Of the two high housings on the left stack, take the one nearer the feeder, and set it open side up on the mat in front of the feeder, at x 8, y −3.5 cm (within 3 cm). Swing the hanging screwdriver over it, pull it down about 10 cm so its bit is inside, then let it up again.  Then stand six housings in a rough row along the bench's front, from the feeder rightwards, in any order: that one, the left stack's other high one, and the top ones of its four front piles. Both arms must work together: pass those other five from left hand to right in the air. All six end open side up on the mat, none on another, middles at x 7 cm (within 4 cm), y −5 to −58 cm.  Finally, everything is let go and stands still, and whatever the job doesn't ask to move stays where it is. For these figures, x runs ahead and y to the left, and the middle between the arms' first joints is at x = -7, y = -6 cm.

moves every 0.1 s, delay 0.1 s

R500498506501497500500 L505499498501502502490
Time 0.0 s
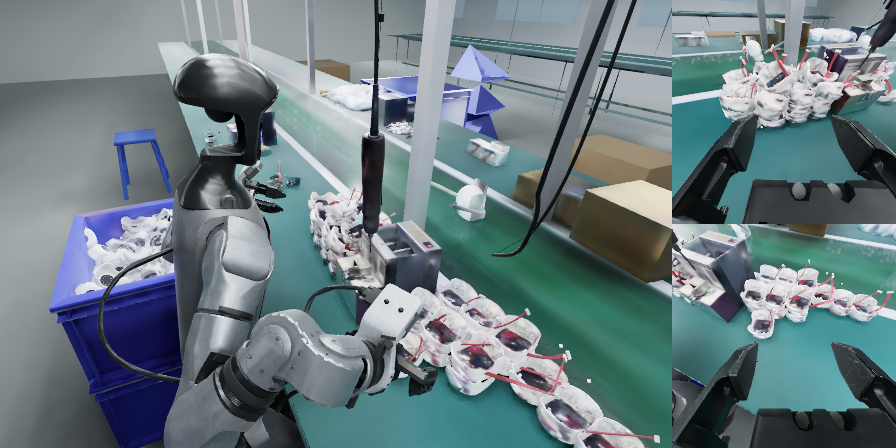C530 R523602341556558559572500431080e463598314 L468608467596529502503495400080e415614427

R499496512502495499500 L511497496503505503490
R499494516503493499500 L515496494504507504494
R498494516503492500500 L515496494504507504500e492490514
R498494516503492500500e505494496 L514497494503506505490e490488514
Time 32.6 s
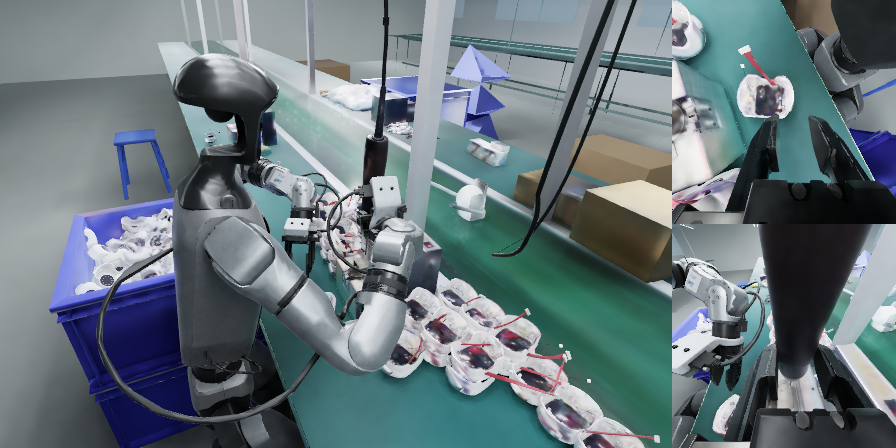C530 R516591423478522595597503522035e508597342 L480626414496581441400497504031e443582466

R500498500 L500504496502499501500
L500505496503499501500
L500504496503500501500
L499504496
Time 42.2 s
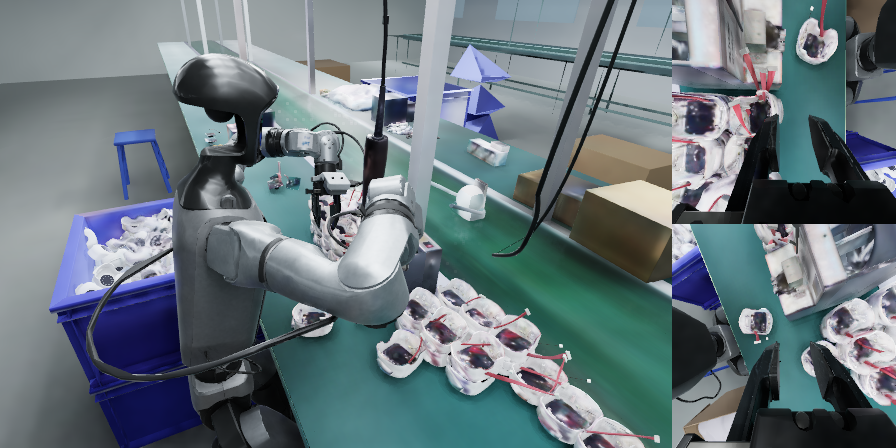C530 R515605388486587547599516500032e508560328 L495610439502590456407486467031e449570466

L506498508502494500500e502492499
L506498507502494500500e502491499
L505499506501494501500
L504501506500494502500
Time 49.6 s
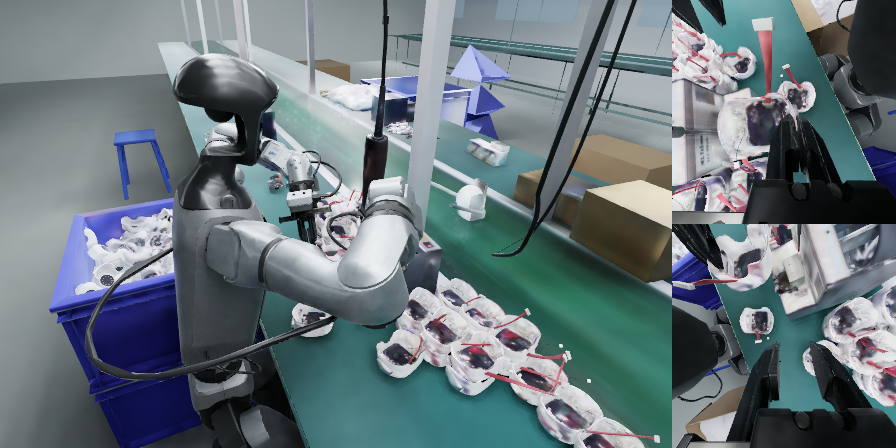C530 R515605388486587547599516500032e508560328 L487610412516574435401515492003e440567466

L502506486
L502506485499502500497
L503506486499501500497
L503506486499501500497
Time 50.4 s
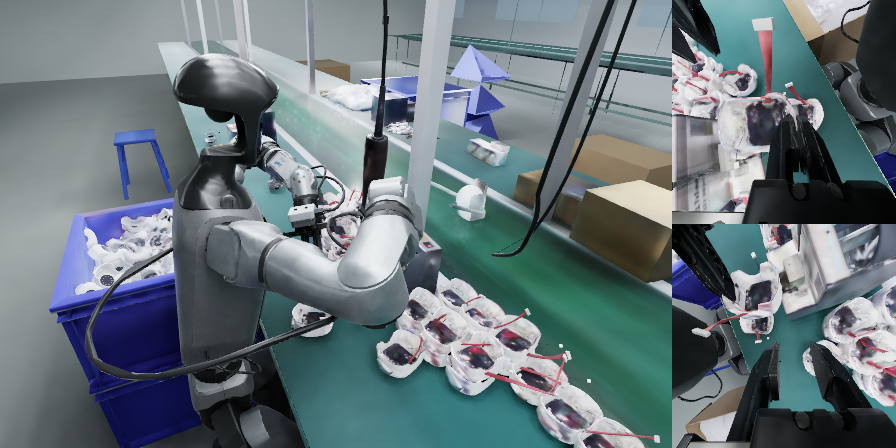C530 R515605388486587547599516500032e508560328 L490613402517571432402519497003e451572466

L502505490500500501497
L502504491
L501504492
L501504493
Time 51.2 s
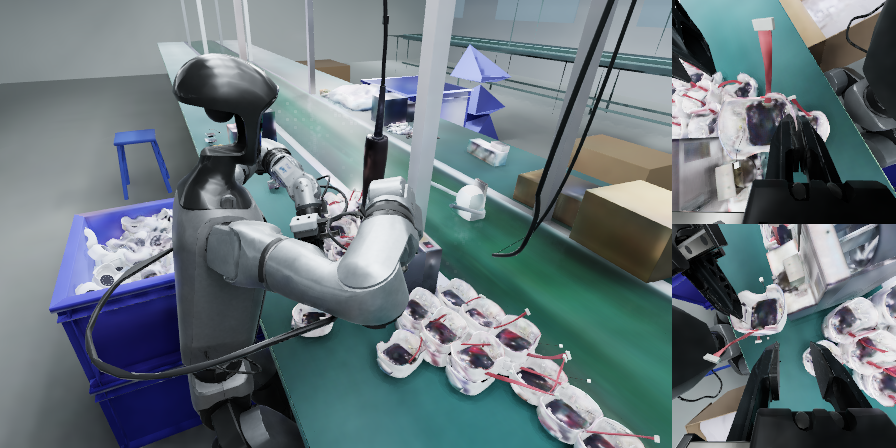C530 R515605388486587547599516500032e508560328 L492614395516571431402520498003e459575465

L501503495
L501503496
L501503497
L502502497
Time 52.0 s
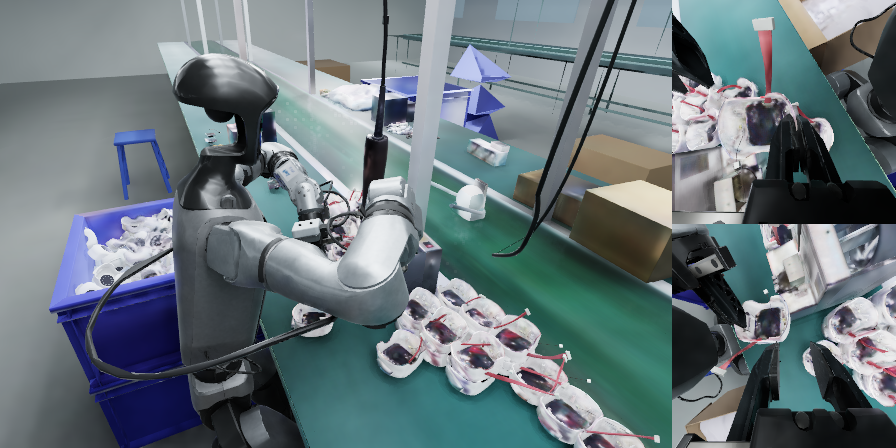C530 R515605388486587547599516500032e508560328 L493615392516571431402520499003e464577463

L502502496
L501502497
hold
hold
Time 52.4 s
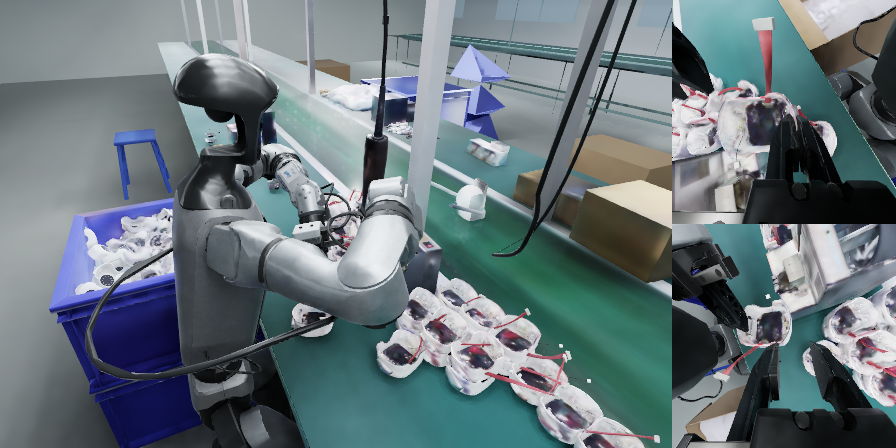C530 R515605388486587547599516500032e508560328 L493615391516571431402521499003e465577462

hold
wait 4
R499503504501499500500
R498505508502498501500
R497507510503497501500
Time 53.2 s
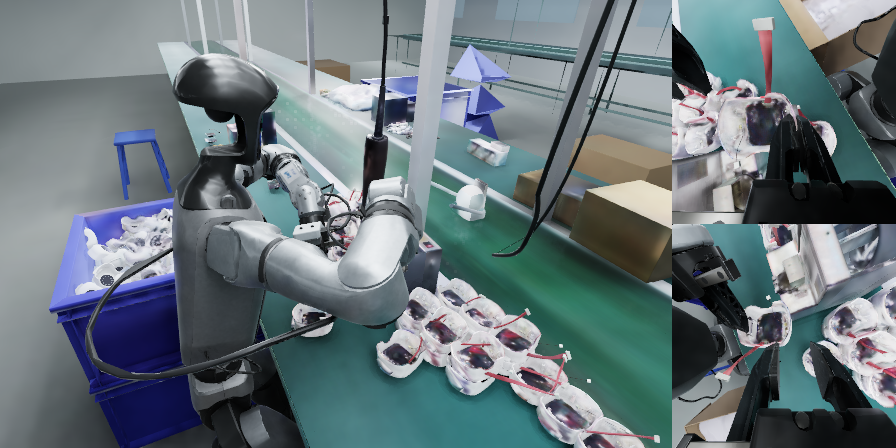C530 R514606389485587548599516502032e509560328 L493616391516571431402520498003e465577462

R497507509503498501500
R499507508503498500500
R498507508503498500500
R498506507503498500500
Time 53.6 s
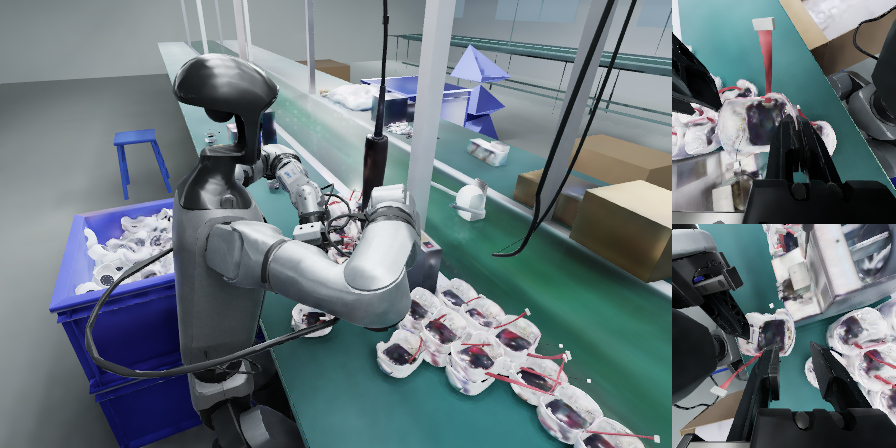C530 R513608392483585551598517505032e510562329 L493616391516571431402520498003e465577462

R498505506503498500500
R499504505
R498505504
R498506503
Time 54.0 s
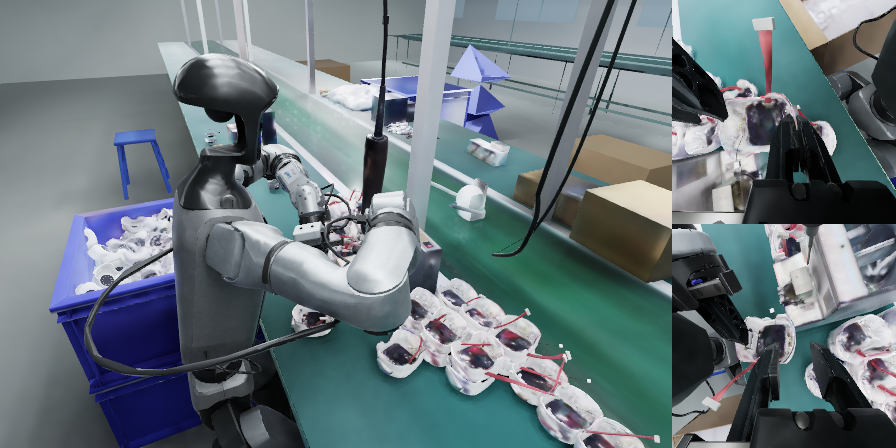C530 R513609394482583553598517507032e510564329 L493616391516571431402520498003e465577462

R498506503
R498505503
R499505503
R499506502
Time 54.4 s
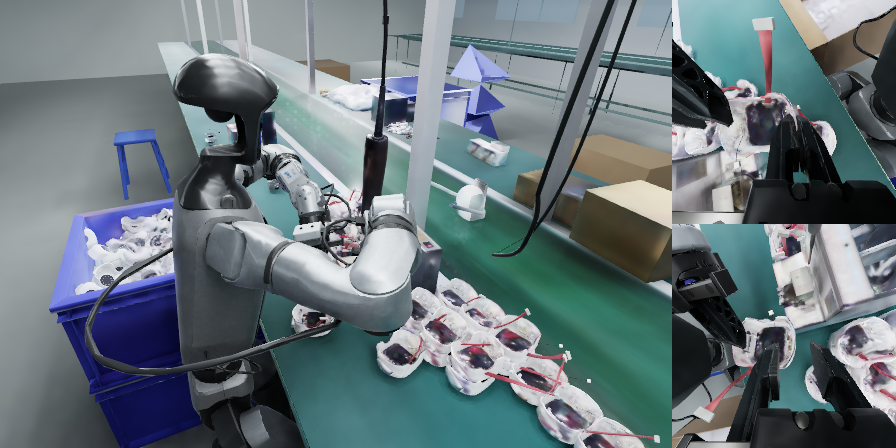C530 R513611394482583552598517507032e511565330 L493616391516571431402520498003e465577462

R499506503
R500504502
R499504502
R499505501
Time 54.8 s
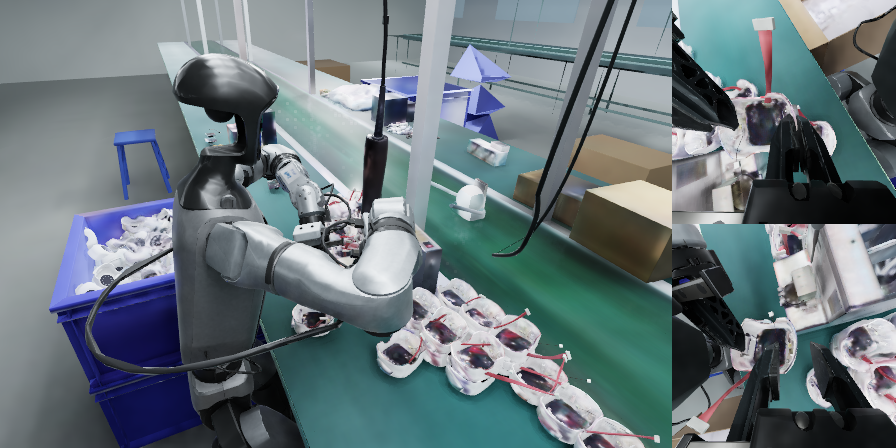C530 R513612395482583552598517507032e511565331 L493616391516571431402520498003e465577462

R499506502
R499505502
R499504502
R500503501
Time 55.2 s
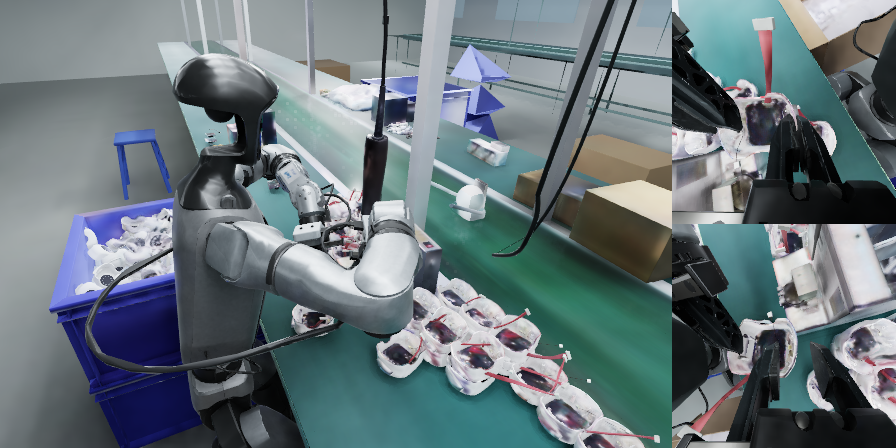C530 R512613396482583552598517507032e512566331 L493616391516571431402520498003e465577462

R500502501
R500501500500500500468
R499501500500500500468
R500501500500500500482
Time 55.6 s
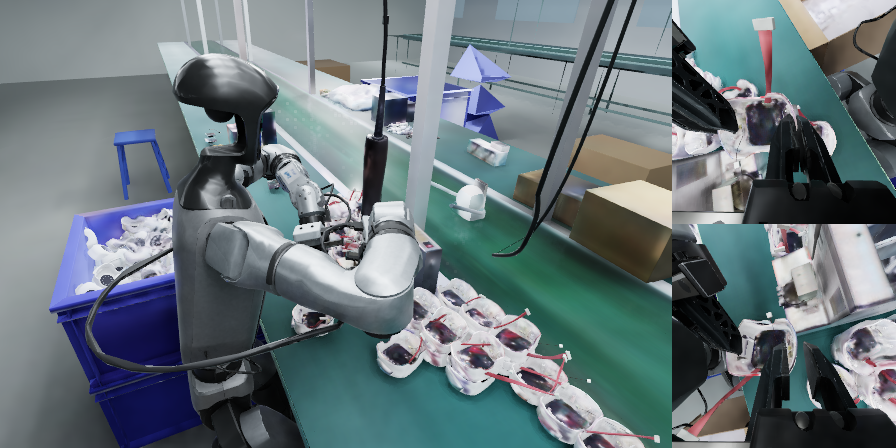C530 R513614396482583553598517507010e512566331 L494616391517570431402521497003e465577462

R499501499500499500490
R498501499499499500490
R499501499499500500491
hold
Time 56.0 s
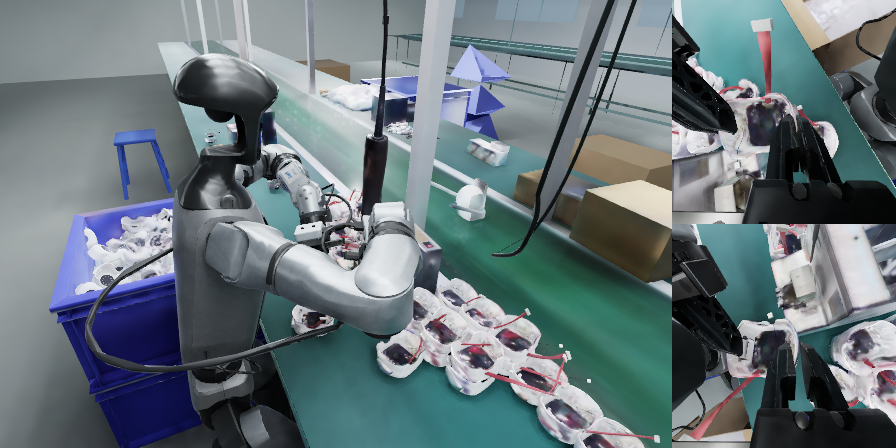C530 R513614396482583553598516507010e512567331 L494616391516570431402520497003e465577462

hold
hold
hold
L500500501500500500529
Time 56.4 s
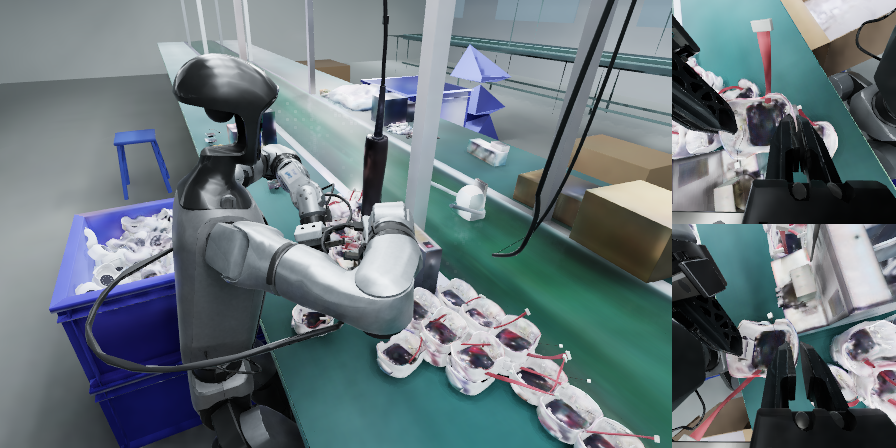C530 R513614396482583553598517507010e512567331 L494616391516570431402520498003e465577462

L501500501500500500529
R500498502 L501501501500499500520
R500498503
R500498503
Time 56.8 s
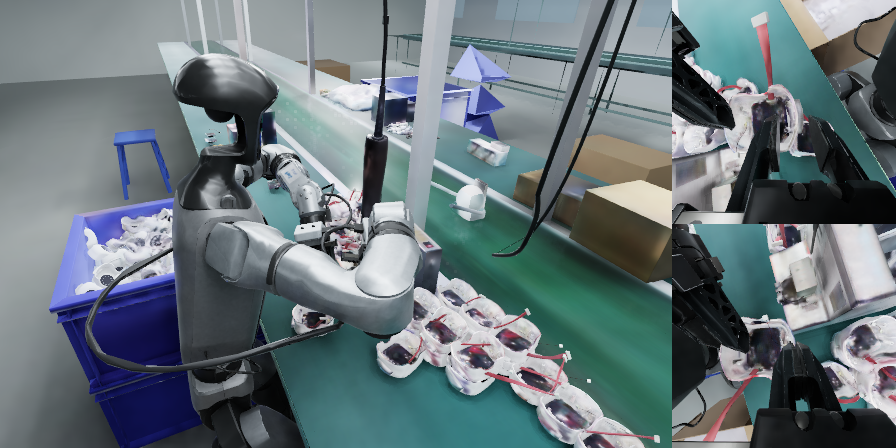C530 R513614395483584551598517506002e512567331 L494616391516571431402520497031e465577462

R500499502
hold
L499495502
L499491504
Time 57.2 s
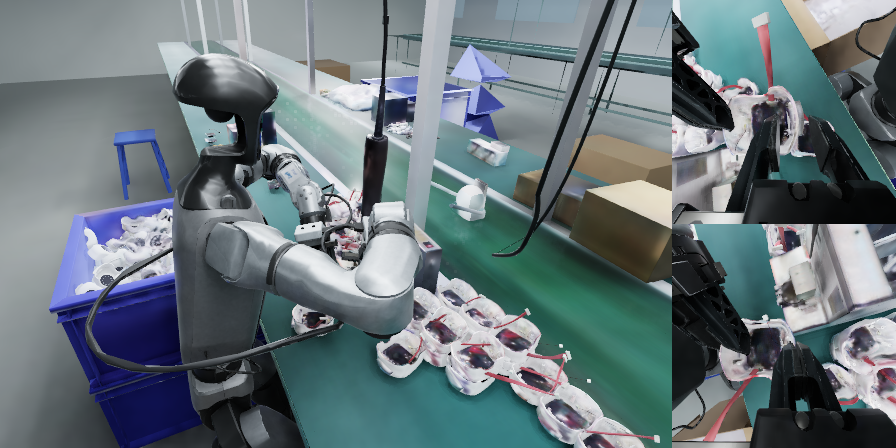C530 R513614396483584552598516506002e512567331 L494616391516571431402520497031e464577463

L498486505
L497483504
L497482505
L497483505
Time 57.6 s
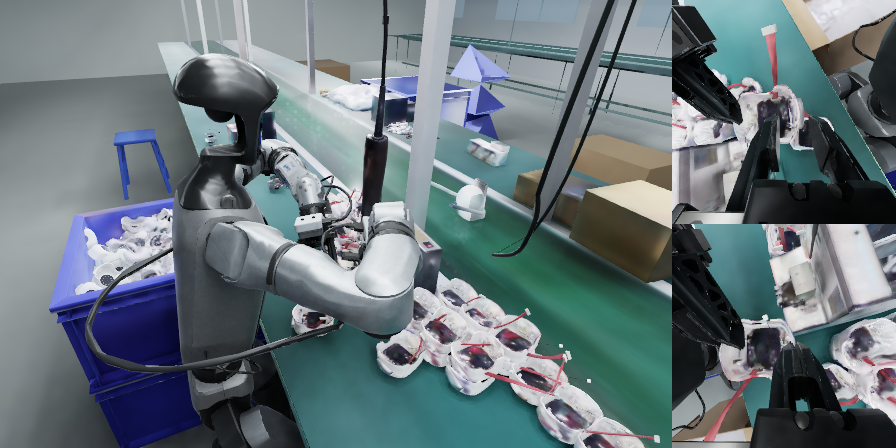C530 R513614396483584552598516506002e512567331 L494610394517571431402520496031e462573464

L497484504
R498503495502500500499 L497489508500500501500
R496506490 L497493512500499501500
R495508487503500499499 L497496515499497501500
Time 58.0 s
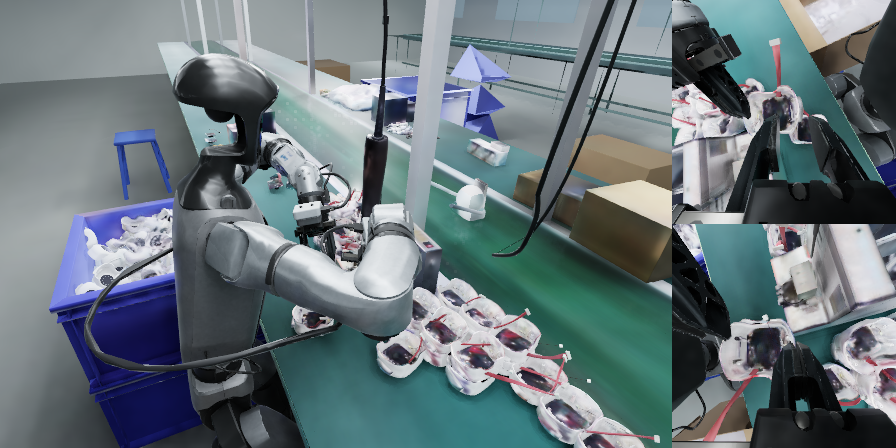C530 R512615394482583553598518506002e510567329 L493607397517571432402519496031e458571465

R495507489504500498499 L496496514499497501500
R495506489504500498499 L497496514499498501500
R494506490504499498499 L497496513499498501500
R495507489504499498499 L497497514499497501500
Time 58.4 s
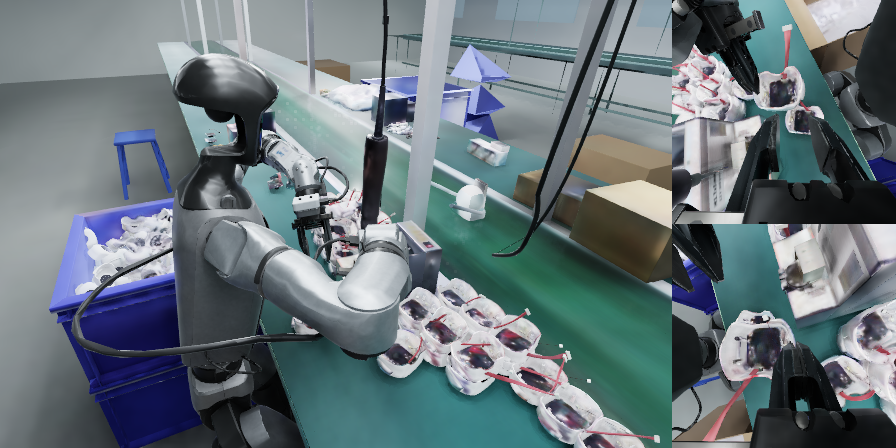C530 R510618390484581557599516505002e506566323 L491607402517571432402516492031e451569466

R495508489504500498499 L498497515500497500500
R495509488504500498499 L498497516500497500500
R493509489504500499499 L498496516499497500500
R493509488504500499499 L498497516499497501500
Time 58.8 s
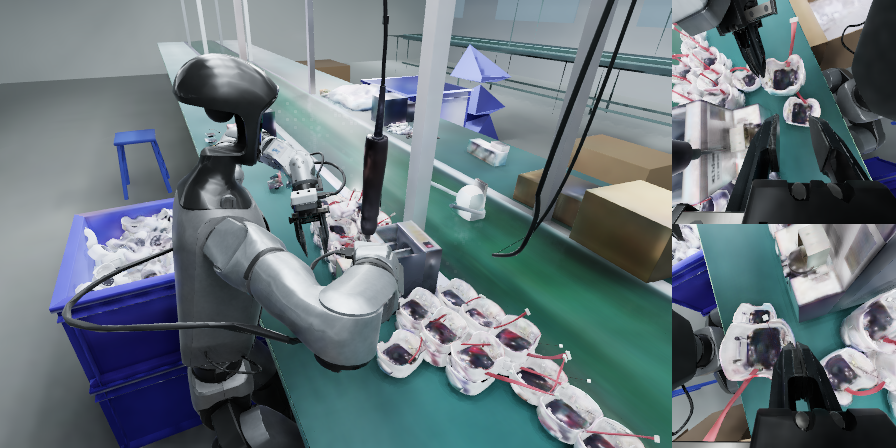C530 R509621385487578561599513504002e501565319 L490606408519571432402515487031e444567466

R493509488504499499499 L499496516499497501500
R494507491 L500497512
R495509494 L499498512500497501500
R495513494 L498498514500497501500
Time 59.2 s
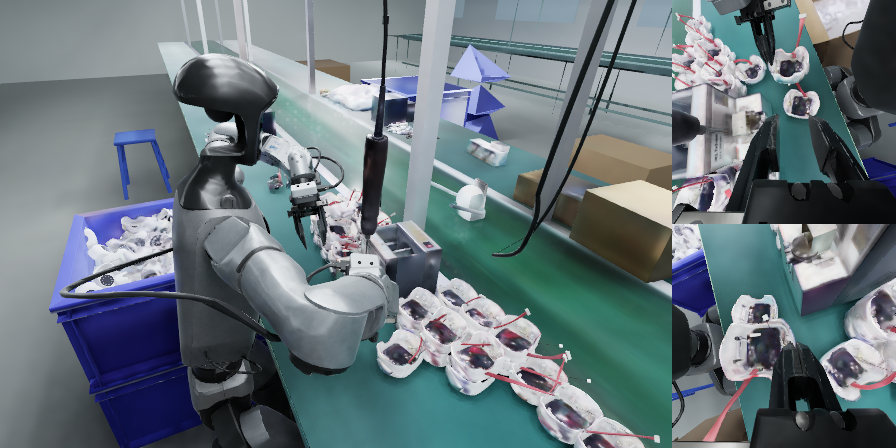C530 R508623383488576564599511505002e497563317 L489605412520571433402514485031e438566465

R495518491500500501499 L498498517499496502500
R496519491 L498498517499496502500
R496518491 L498498517499496502500
R496516493500500500499 L498498516499496501500
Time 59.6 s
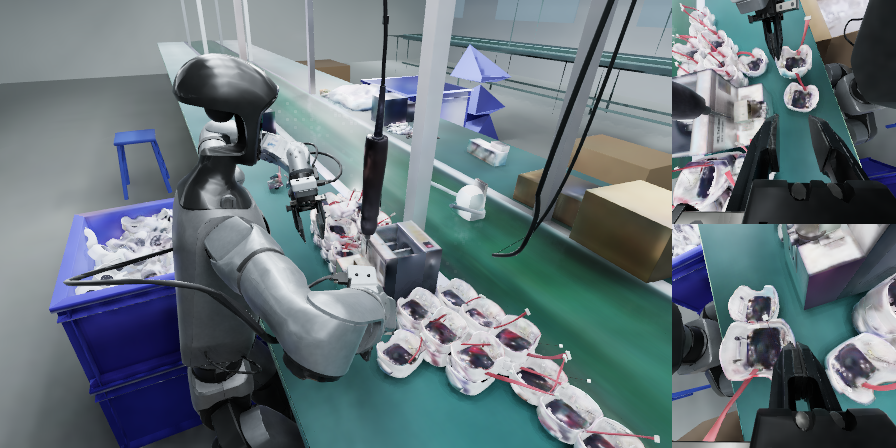C530 R506628381488575565599512505002e497565316 L488604418522571434403512480031e434564464

R497517494 L498498516499496501500
R497518496 L498498516499496502500
R497520496 L498498517500496502500
R497517496 L498499514500496502500
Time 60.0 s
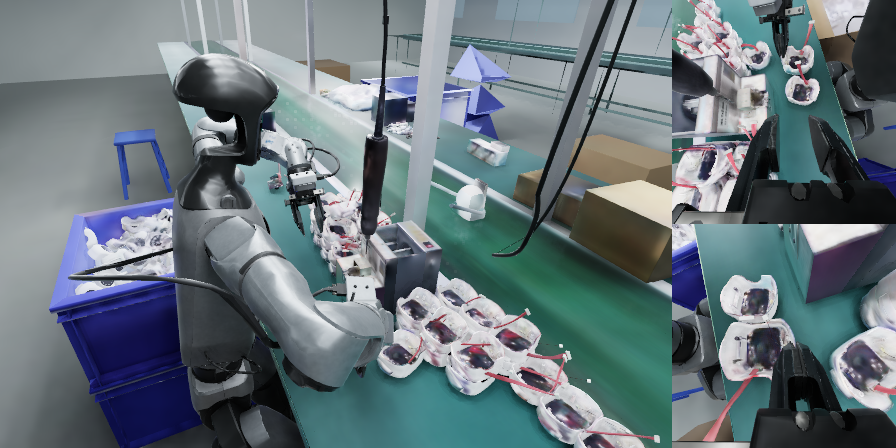C530 R506634380488575565599511505002e498569316 L488604423524571434403510476031e431562463

R497514496 L498499515499496502500
R497512496 L498499515499496502500
R496509496 L498498517499496502500
R495508495 L497498517499496501500
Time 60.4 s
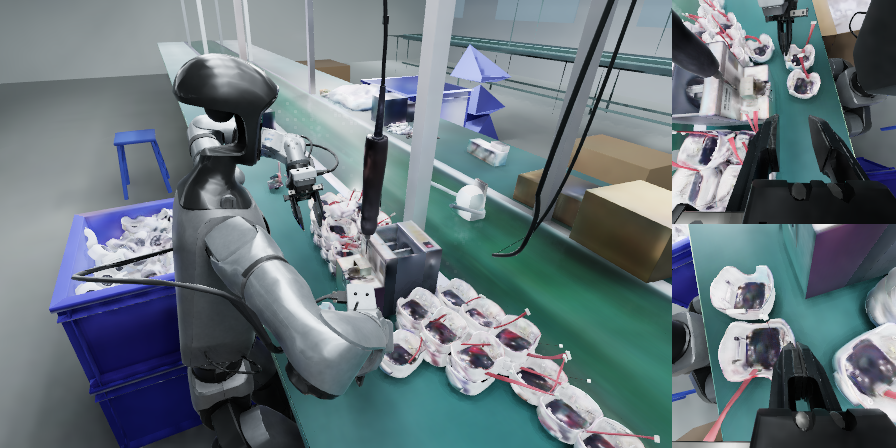C530 R507636380488574566599511506002e498571317 L487603428525572435404508472031e429561462

R495507495498500501530 L497498517499496501500
R495506495498500501530 L497498517500495502500
R495504495498500502521 L498498517500495502500
R495504496 L498498517499495502500
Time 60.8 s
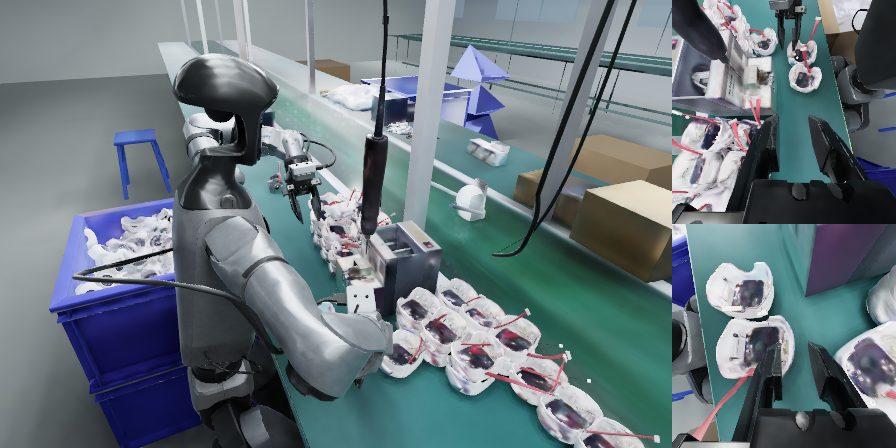C530 R507637380489575565599510505031e498571316 L486603434527572436406507468031e427560461

R496497495 L498498517499495502500
R497490496 L498498516499495502500
R497489498 L499499512499496501500
R499487501 L500499510499496501500
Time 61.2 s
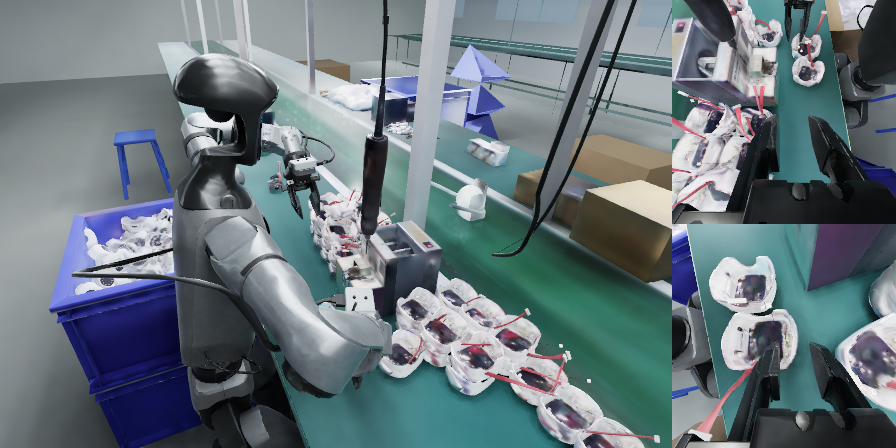C530 R506636378488576564599511505031e497569316 L486603439528573437407505464031e427560460

R500485500 L500499509499496501500
R500482500 L499498511499496502500
R499481500 L499498511499496502500
R499486501 L500498509499496501500
